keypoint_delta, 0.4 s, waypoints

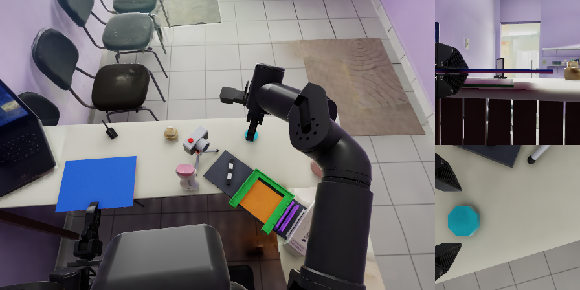R 132 866 493, 0 100 0, 28 0 96, 72. L -420 892 212, -7 1 100, 1 100 -1, 5. Camera 919, 0 89 45, 100 0 0

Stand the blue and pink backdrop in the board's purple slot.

R500500500499500496501500504 L525438482560503496548516500
